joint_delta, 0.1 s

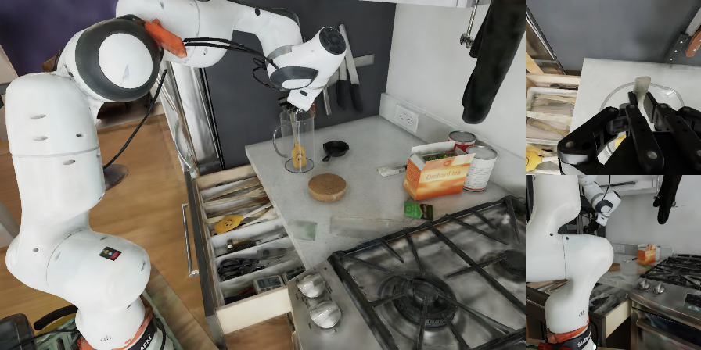R joints 30 18 -30 -99 62 119 82, 698 193 209, 25 67 -70, 94 -34 0, 16. Camera 47 -483 589, 49 67 -56, 75 -65 -11

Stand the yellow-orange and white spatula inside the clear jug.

R499503500506499498502484
